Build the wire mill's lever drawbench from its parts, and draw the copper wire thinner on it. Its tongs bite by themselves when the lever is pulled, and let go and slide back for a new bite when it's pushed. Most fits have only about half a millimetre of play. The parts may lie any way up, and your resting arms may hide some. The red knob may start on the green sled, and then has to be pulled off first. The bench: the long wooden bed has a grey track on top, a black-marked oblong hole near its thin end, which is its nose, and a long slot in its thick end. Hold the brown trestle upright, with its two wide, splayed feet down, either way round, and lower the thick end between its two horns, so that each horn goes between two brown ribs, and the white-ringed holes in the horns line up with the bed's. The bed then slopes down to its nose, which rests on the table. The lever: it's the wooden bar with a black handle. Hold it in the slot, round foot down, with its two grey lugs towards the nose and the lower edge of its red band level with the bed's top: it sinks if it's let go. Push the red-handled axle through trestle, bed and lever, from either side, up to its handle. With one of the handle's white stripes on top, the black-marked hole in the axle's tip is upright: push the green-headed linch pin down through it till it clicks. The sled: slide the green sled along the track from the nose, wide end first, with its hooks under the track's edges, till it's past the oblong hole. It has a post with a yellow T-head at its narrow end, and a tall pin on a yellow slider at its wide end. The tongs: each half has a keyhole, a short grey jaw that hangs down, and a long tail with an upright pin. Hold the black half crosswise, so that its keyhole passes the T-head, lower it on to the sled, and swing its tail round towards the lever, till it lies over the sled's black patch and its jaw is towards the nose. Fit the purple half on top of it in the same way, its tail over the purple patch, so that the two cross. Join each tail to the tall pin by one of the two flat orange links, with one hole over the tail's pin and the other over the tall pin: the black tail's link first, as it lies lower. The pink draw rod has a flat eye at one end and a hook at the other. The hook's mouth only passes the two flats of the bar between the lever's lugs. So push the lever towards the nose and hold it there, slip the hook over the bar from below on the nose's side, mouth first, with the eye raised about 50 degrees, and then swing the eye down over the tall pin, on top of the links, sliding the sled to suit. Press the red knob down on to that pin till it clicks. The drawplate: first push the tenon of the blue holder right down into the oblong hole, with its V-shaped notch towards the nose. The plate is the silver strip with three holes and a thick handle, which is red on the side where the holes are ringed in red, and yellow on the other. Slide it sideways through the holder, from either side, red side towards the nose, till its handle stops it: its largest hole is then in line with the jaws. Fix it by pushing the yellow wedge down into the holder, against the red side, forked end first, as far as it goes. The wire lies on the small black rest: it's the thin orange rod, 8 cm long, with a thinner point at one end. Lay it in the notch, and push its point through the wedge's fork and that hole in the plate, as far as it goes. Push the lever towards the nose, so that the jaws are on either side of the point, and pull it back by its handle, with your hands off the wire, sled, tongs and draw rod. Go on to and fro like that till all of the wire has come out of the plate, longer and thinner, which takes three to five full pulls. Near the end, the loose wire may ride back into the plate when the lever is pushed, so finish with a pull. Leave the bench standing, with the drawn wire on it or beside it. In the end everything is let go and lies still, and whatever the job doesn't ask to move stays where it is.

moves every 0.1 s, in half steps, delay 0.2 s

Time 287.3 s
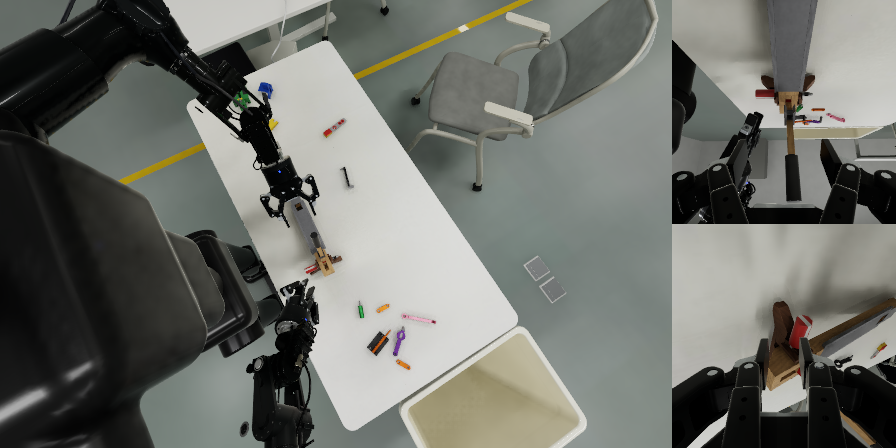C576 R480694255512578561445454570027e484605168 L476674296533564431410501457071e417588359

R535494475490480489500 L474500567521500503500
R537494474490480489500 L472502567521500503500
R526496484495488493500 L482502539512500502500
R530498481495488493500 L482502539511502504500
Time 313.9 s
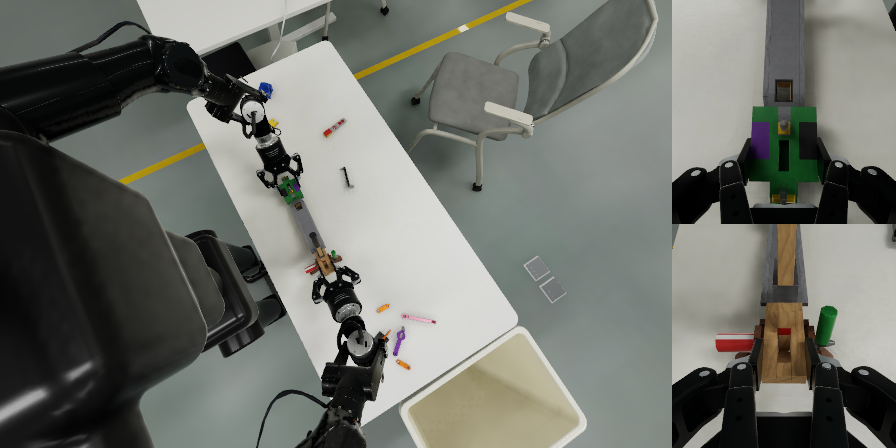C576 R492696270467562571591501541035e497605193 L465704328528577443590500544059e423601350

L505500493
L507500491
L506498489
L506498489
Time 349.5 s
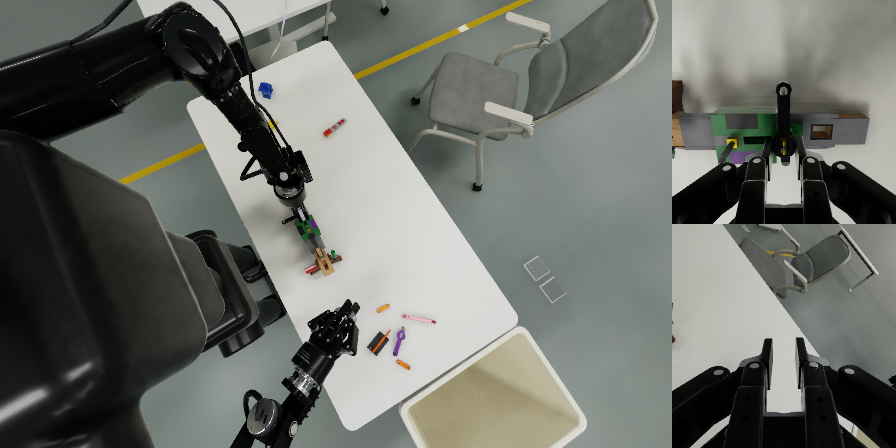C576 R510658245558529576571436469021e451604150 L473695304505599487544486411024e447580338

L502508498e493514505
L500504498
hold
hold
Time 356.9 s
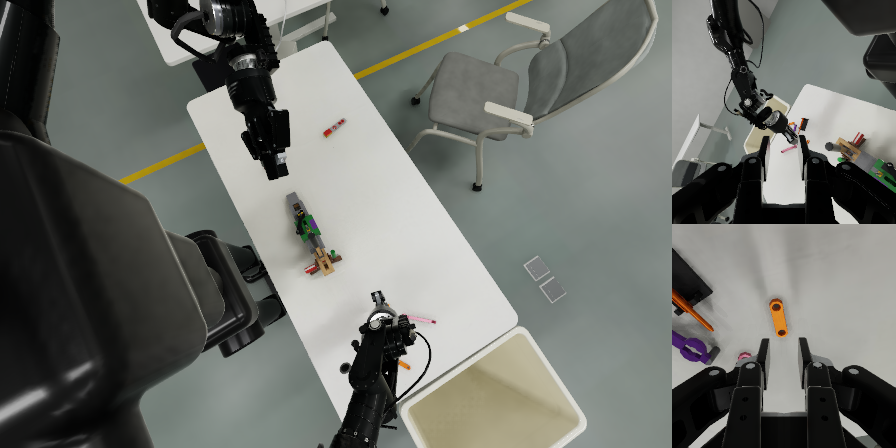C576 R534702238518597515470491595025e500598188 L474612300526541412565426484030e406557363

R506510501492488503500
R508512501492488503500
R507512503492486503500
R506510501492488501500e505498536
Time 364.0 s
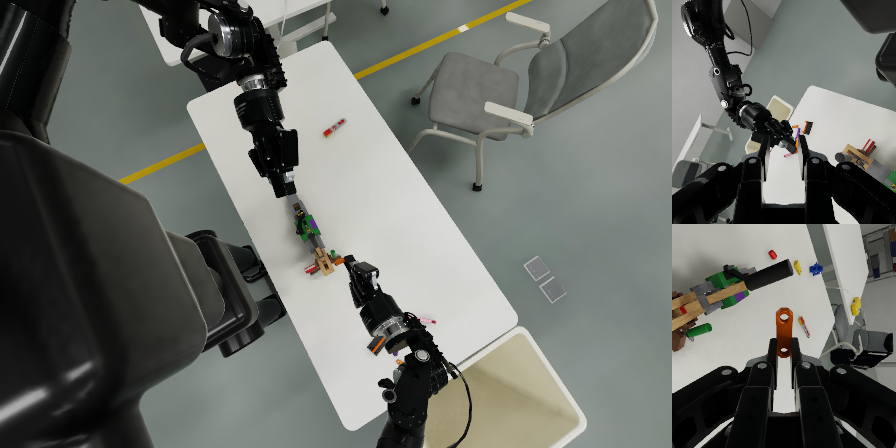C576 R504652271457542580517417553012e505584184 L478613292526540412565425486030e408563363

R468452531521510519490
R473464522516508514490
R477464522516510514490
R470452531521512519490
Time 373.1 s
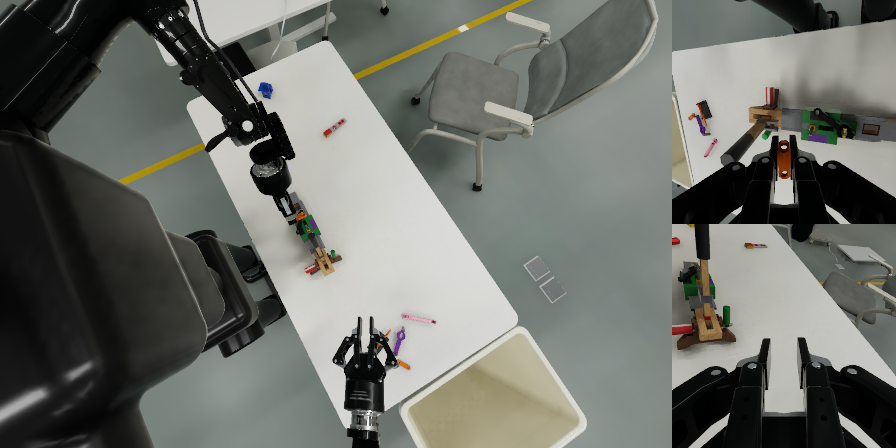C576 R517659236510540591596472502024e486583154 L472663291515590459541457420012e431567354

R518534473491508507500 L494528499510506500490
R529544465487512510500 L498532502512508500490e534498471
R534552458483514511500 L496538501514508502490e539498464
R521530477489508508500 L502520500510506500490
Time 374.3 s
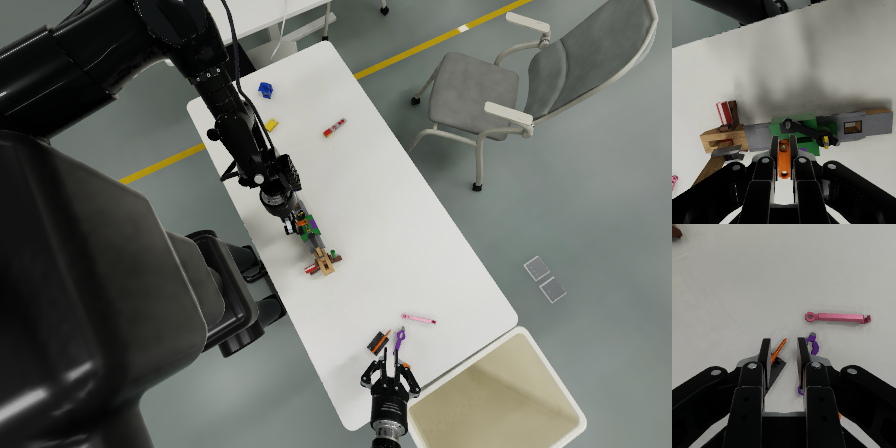C576 R536687214521569569598490480024e488593161 L470681292509598480529479407012e446570340

R519540489489514508500 L498510500504502501490
R513528494493510505500 L498506502
R510524497493508505500 L500504500e508494489
R508522499492508503500 Le508492489
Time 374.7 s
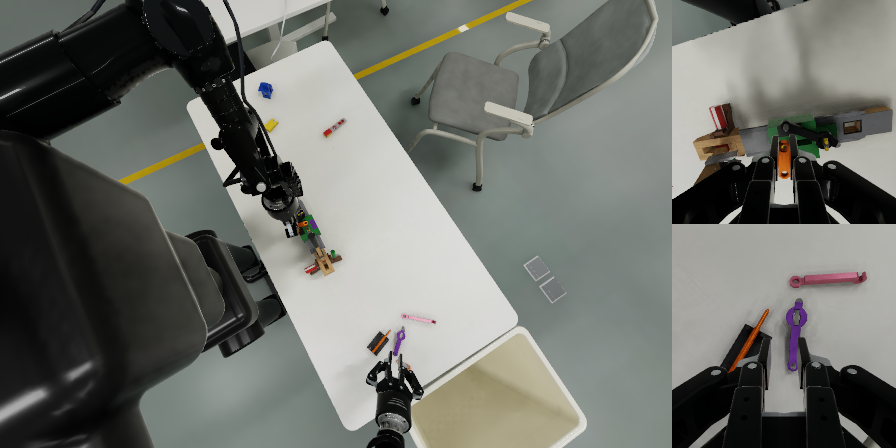C576 R540696210524577560595493471024e489597165 L470683292508598484527482405012e448572337

R506520501492508503500 L504500501502502498490
R504518499494508503500
R506514499496506503500
R506514499496506503500e510502515 L500500500
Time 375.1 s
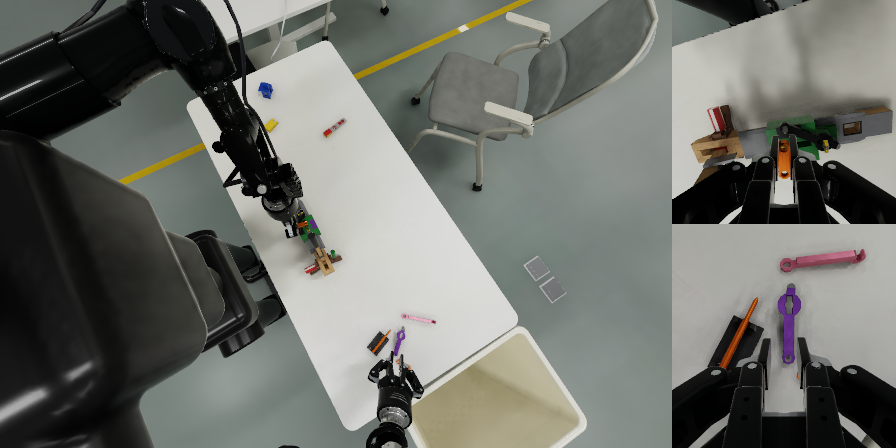C576 R542700209525580554594494466024e489599167 L470684292508598484527483405012e449571336

R504514501496506503500e510500515
R506512501494504501500 L500502500
R504508501
R501502504
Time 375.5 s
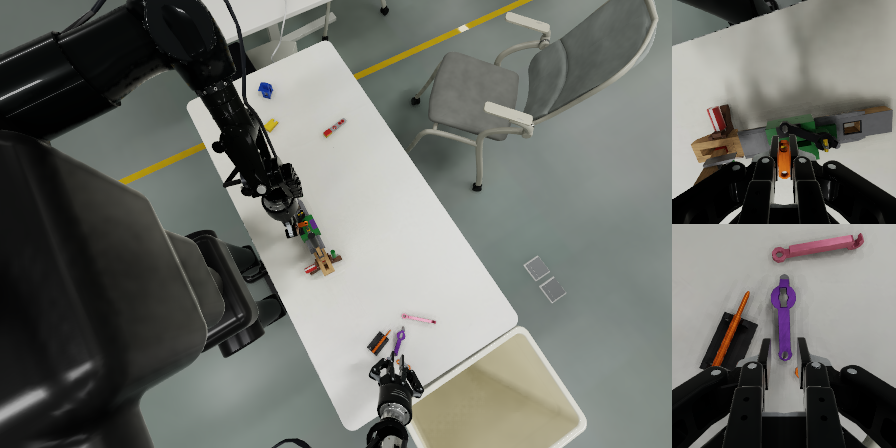C576 R543703208526582550592494462024e490599169 L470684292508598485526483405012e449571336

R500502502
hold
hold
hold
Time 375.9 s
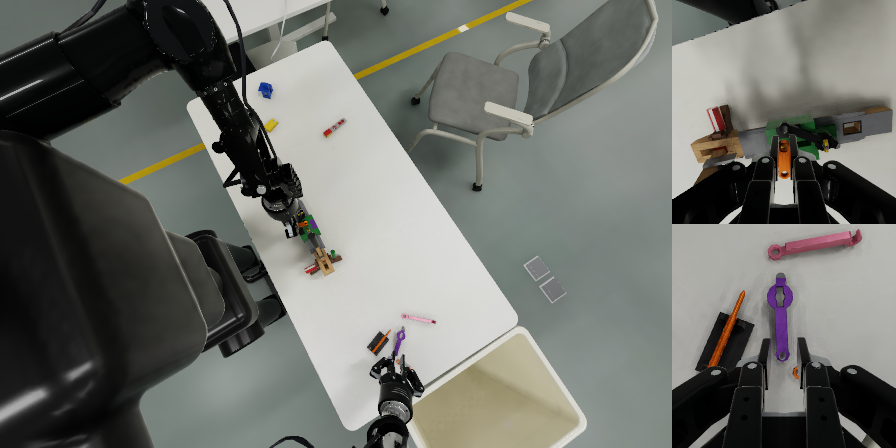C576 R543704208527583549592494461024e491600170 L470684292508598485526483405012e449571335

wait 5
L500502500502500502490
L500504500
L498504498
L498506498
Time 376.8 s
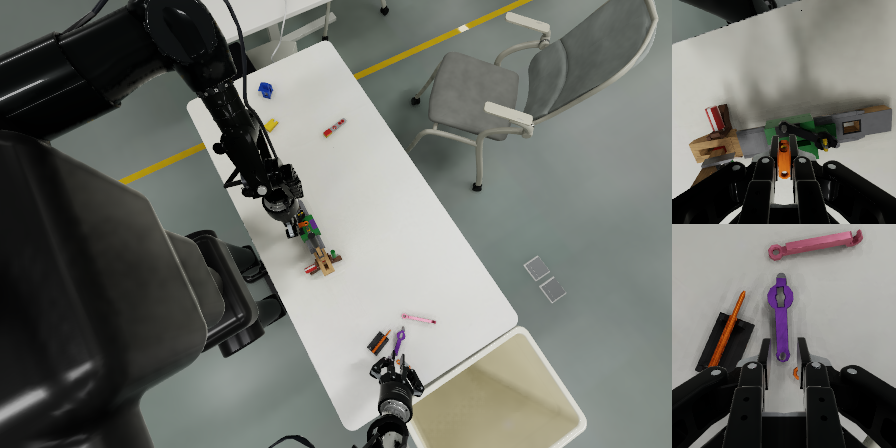C576 R543704208526583549592494461024e491600170 L470684292508599485526484405012e450571335

L498506498
L498506500
L500506500
L502506500
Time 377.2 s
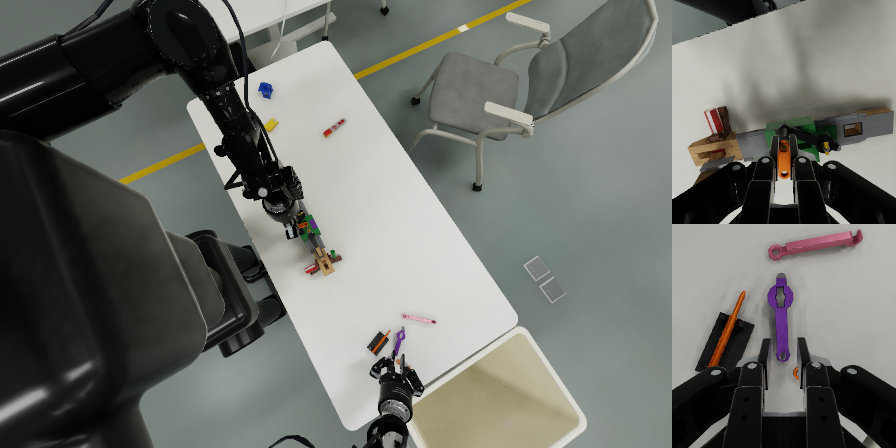C576 R543704208526583549592494461024e491600170 L470685292508599485526484405012e450572335

L500506498
L500506498
L500510498
L500514498
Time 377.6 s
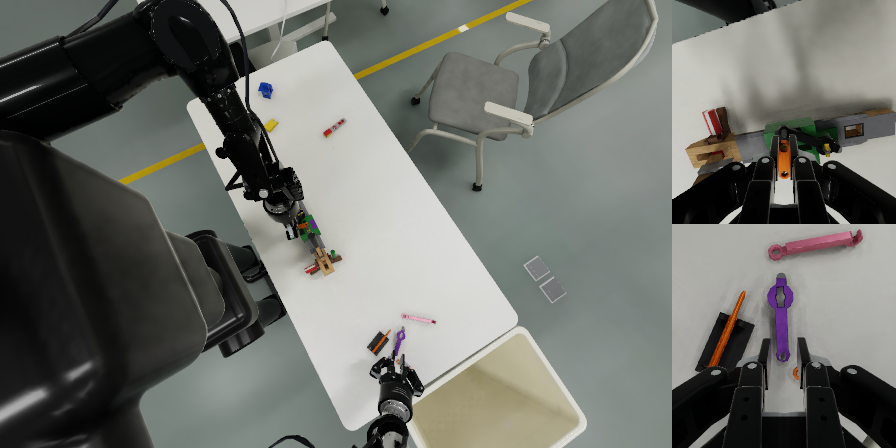C576 R543704208526583549592494461024e491600170 L470686292508599486526484405012e450573334

L500510498
L500510498
L502512498
L500510498
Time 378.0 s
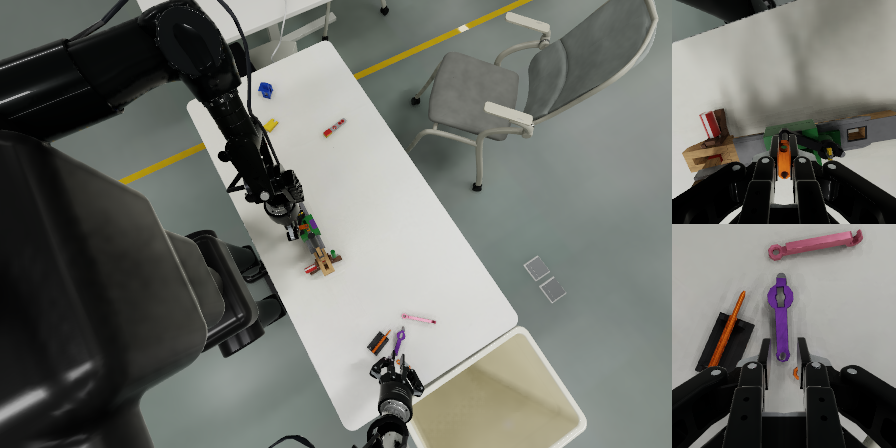C576 R543704208526583549592494461024e491600170 L470688292508599486526484405012e450575334

L500508500
L500510500
L500510498
L500508498
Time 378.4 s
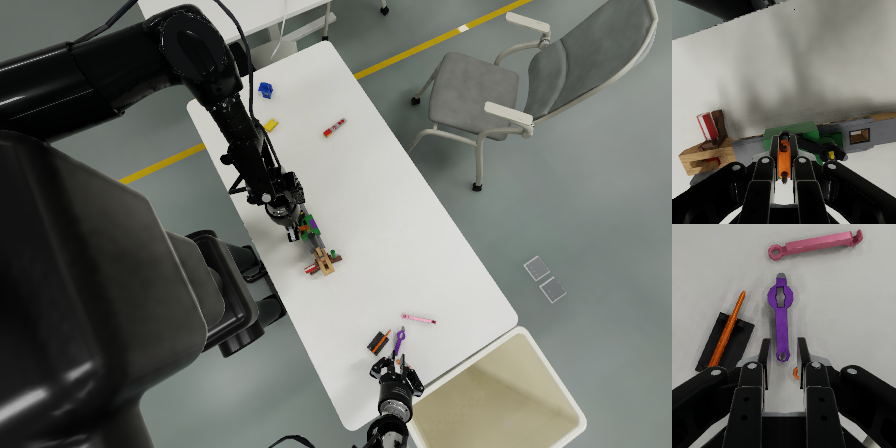C576 R543704208526583549592494461024e491600170 L470690291508599485526484405012e451576333

L500508500
L500506500
L500506500
L502506500
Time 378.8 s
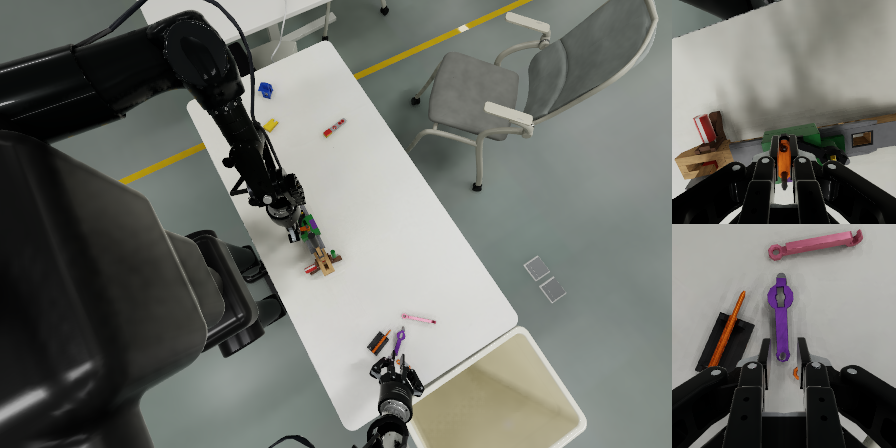C576 R543704208526583549592494461024e491600170 L471692291508599485526484405012e451578333

Le495510505
Le495508507
hold
hold
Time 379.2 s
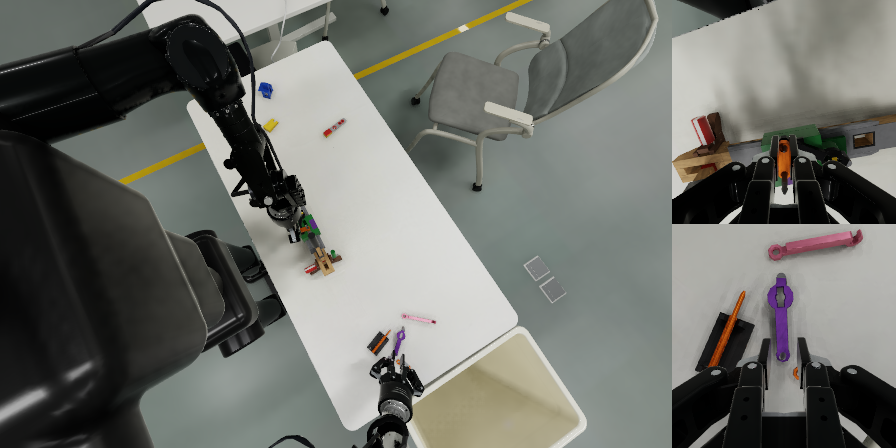C576 R543704208526583549592494461024e491600170 L471693291508599486526484405012e450579333

hold
R501502504
R501506508
R502510512
R499506508
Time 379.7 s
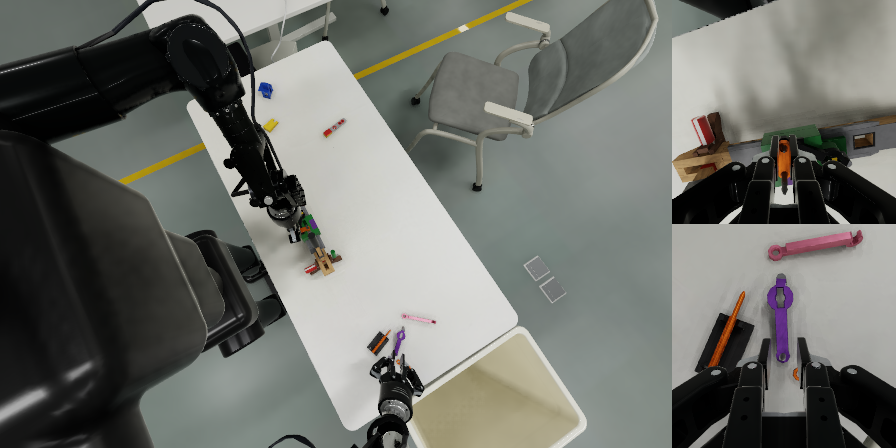C576 R543704208526583549592494461024e491600170 L471693291507599486526484405012e450580333

R501506508
R503510506502500500500
R501512508
R501512508
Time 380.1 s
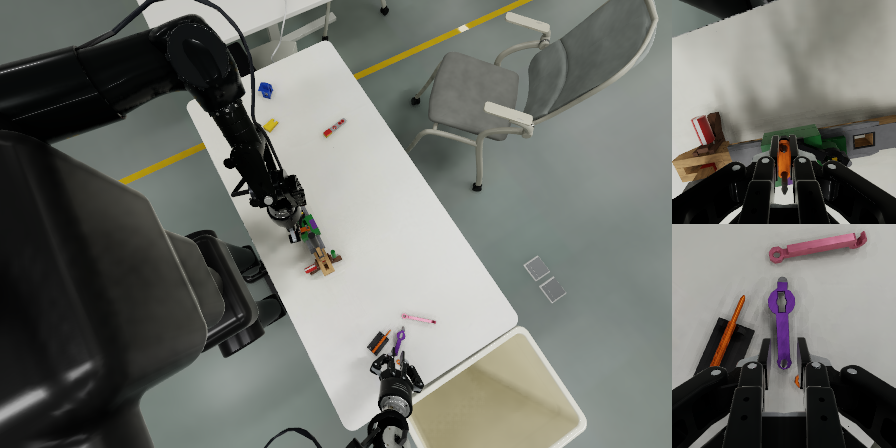C576 R544705210526583549592494461024e491601172 L471693291507599486526484405012e450580333

R503512510
R503506508
R503506508
R505508505
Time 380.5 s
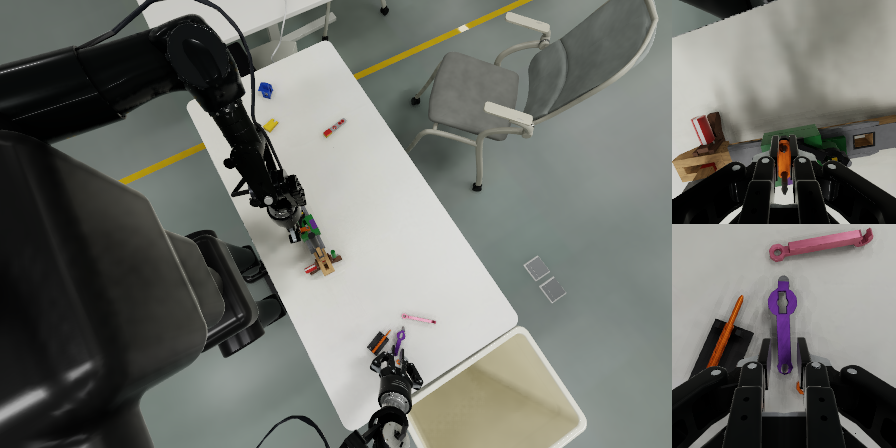C576 R544708211526583549592494461024e490605176 L471693291507599486526484405012e450580333

R503506508
R503506506
R504508499
R502506502
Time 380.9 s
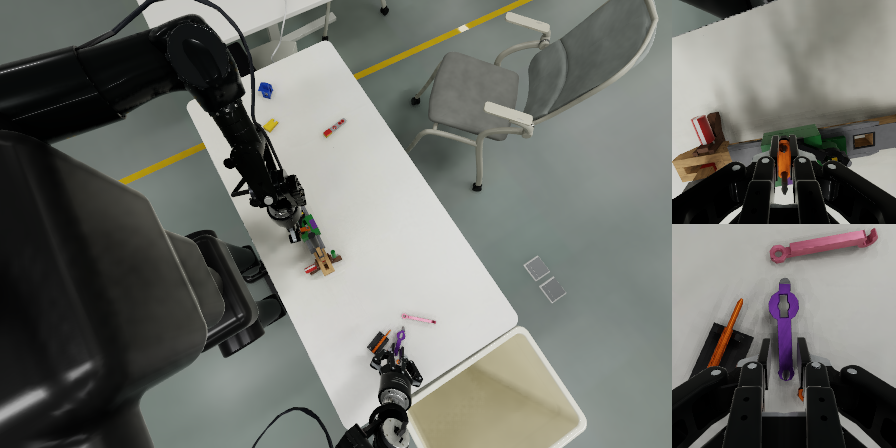C576 R544709212526583550592494461024e490607178 L471693291507599486526484405012e450580333

R501502504
hold
hold
R502498500500500500476 L500500500502500500514
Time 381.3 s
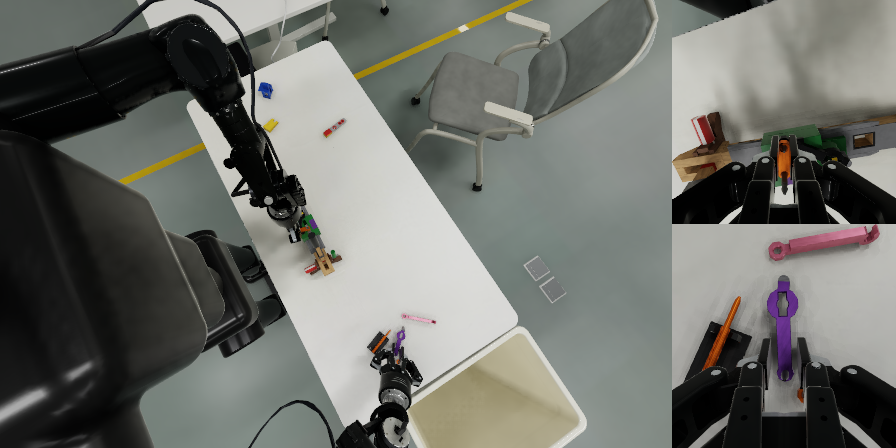C576 R545710212526583550592494461024e490608181 L471693291507599486526484405012e450580333

R502498500500500500476 L500500500502500500512
R502500500500500500488 L500500498500500500510
R500500500498500500490
R500500502500500500490
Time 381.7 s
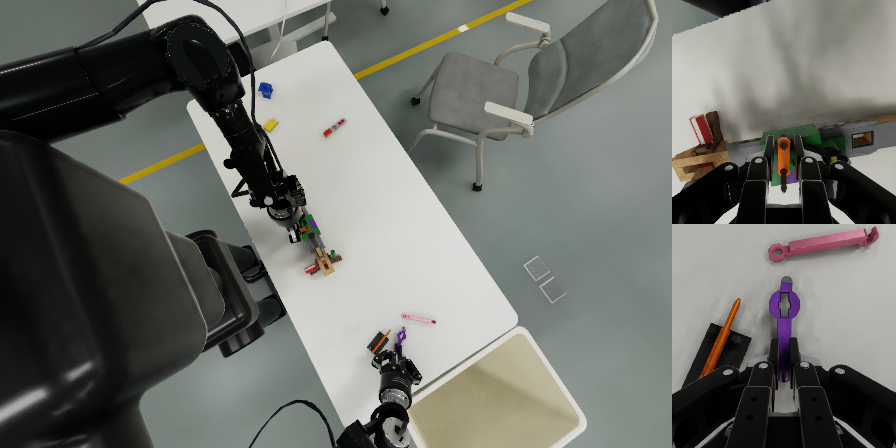C576 R545710212526583550592494461011e490608181 L471693291508599486527485405022e450580333

R500498498500500500490
hold
hold
hold
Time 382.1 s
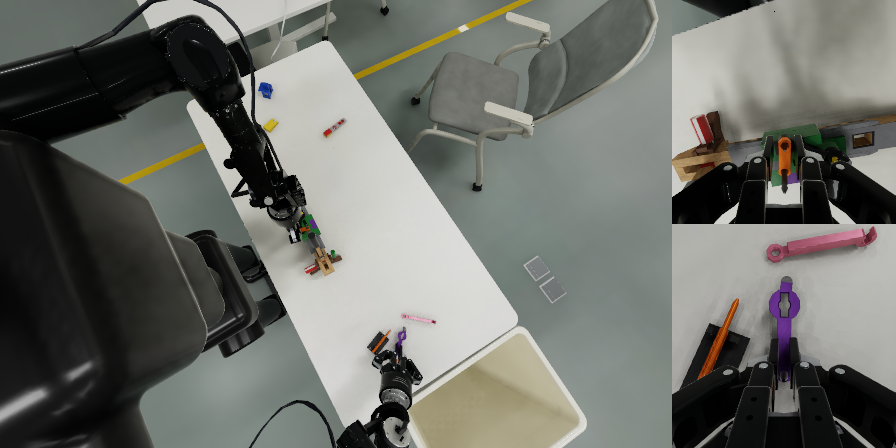C576 R545710212526583550592494461011e490608181 L471693291508599486527485405023e450580333

L498492502
L498486502
L501484504
L501484504
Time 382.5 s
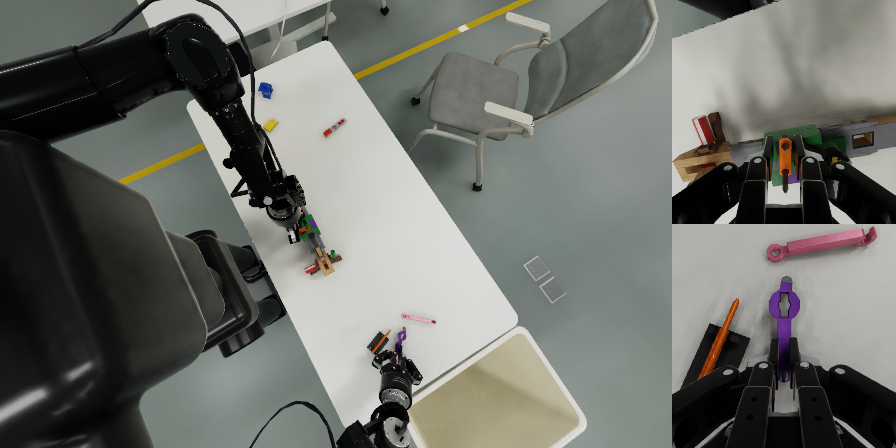C576 R545710212526583549592494461011e490608181 L470692291507599486526485405023e450579333

L501484504
L501486504
L501488504
L498494502
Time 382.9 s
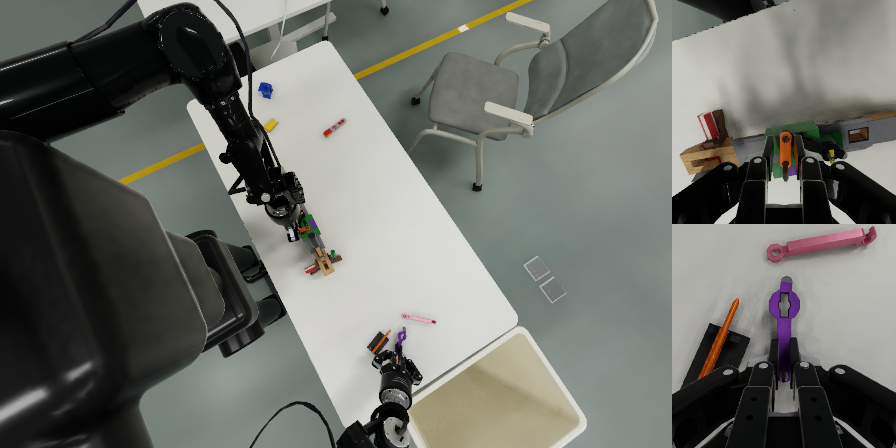C576 R545710212526583549592494461011e490608180 L470689291507599486526485405023e450576334

hold
hold
hold
hold
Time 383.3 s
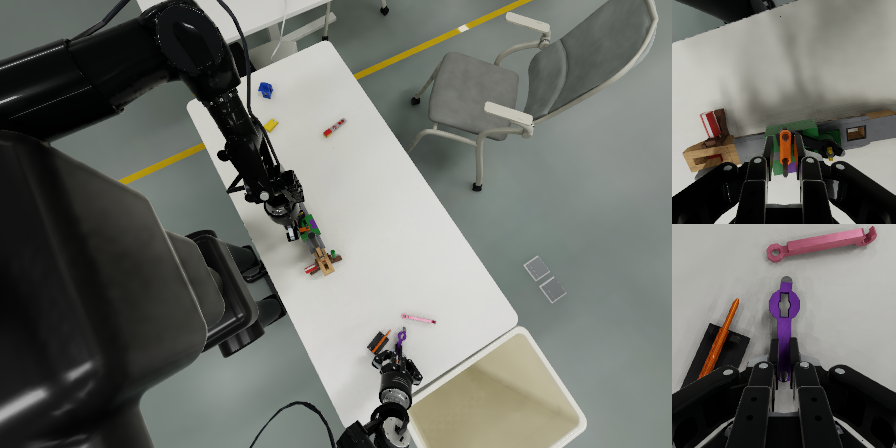C576 R545710212526583549592494461011e490608180 L470688291507599486526485405023e450575334

R500482500 L504492501501504496515
R500464500 L506484501505510493515
R499448504497492496490 L511470504509518491510
R498444512495482493490 L515458504508522489500
R492432540495474491490 L525440504512526486500
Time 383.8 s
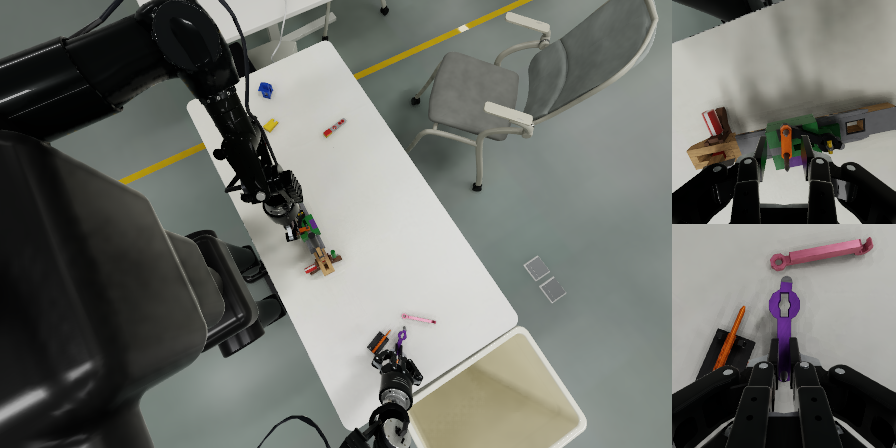C576 R544706213526583549592494462011e491602175 L471686292510599488521486403036e450573334

R487426559494470487490 L531424507514530486500
R481420576496468486490 L537412505516532485500
R480422580494468487490 L542408508516530485500e493408467
R479426586496470486490 L546406507516530485500e488408463
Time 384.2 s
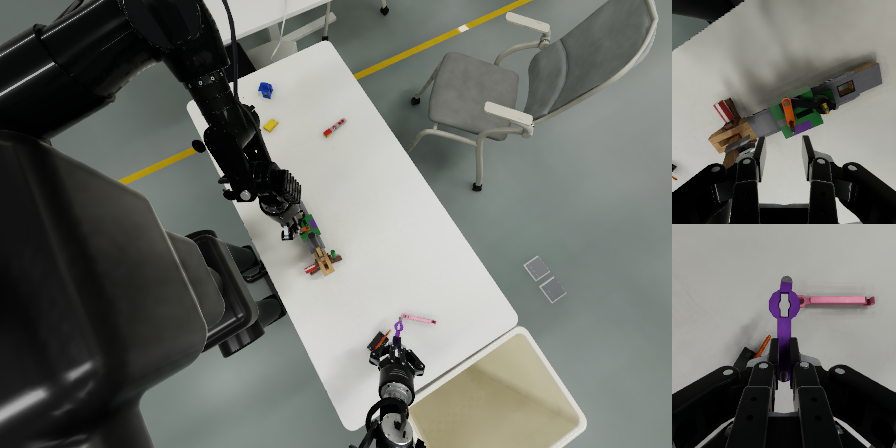C576 R541695220523584549597487478011e494592168 L474676292515599492504492400037e451563332

R477428590498472488490 L548406511518532485500
R475432591497474490490 L550408507518532485500
R476432593496474488490 L550410509520530487500
R472432597499474490490 L550418509520530487500
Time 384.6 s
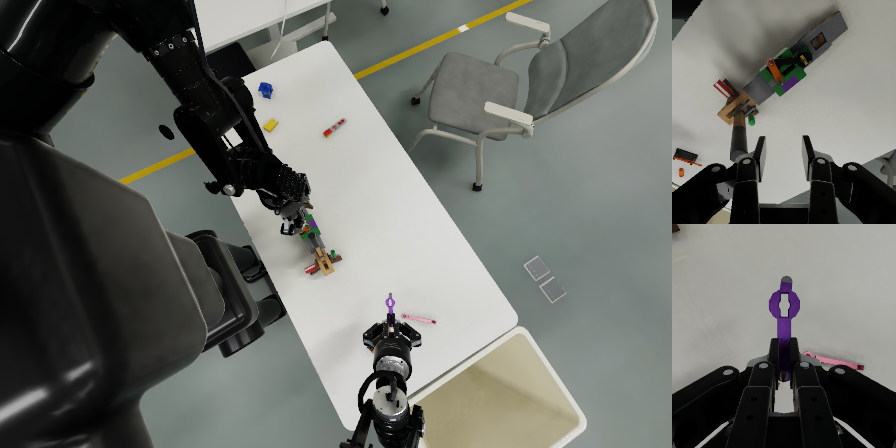C576 R535682236519585550598479499011e498583167 L482658294523597499482504402037e448546327

R469436600499472490490 L554424508518528487500
R473444587500476490490 L544446508517522491500
R475452577501480492490 L535462505515518492500
R478458568499482494490 L527472504513518494500
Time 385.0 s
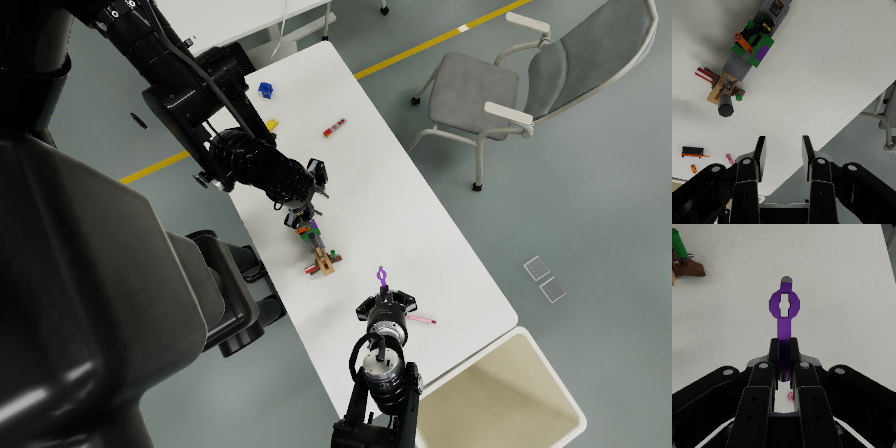C576 R529668255516585550594471519011e502579173 L492641296533594507461520410037e443535322

R487472546499488496490 L516482502508512497500
R486474545499486496490 L514490502506510499500
R482468553499484494490 L517492504510512499500
R478458570501480492490 L521490505512514496500
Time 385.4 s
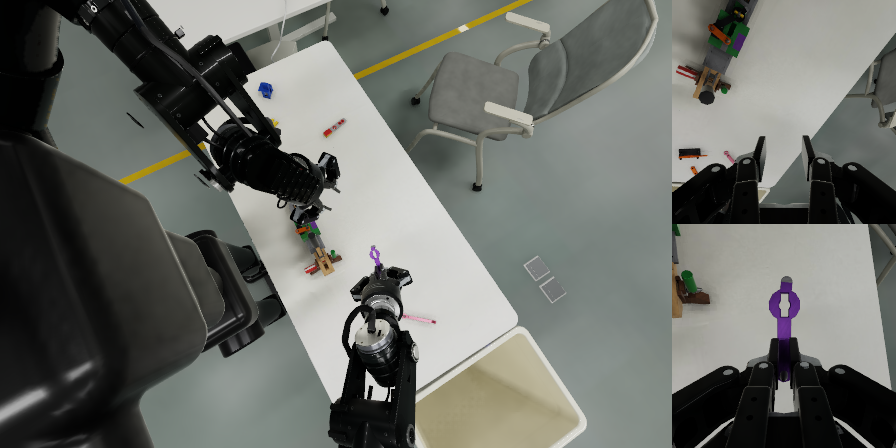C576 R525661266514585551590468529011e505578179 L497636297537592511453529417037e443533320

R483472545501486496490 L510494502506508497500e503508508
R484474545499486496490 L509498503506506499500e506512511
R482470553497482494490e515472548 L511502504508510499500
R481462563501480492490e515466556 L513504504508510497500
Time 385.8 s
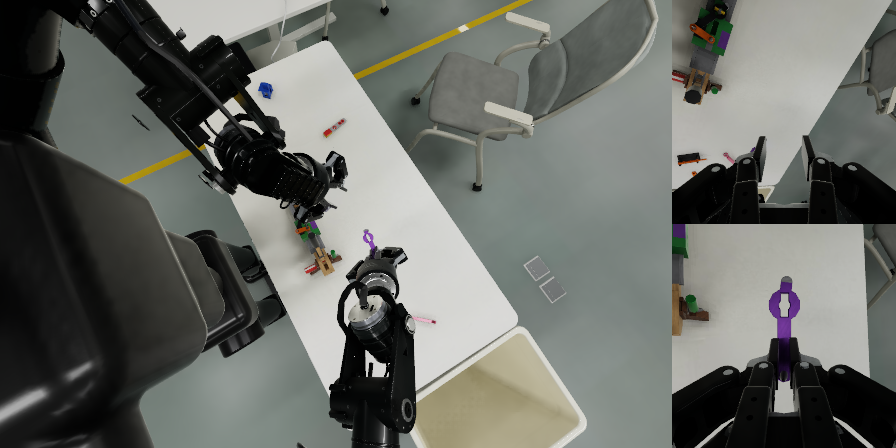C576 R522656275512585551585465539011e507576186 L500634298540591513447534422037e443533319

R485460561500480490490 L510506502508510499500
R484464555499480490490 L510508502508508499500
R486472545499482494490 L507508503506506499500e509518509
R489478536499484494490 L505508503506506499500e508518515
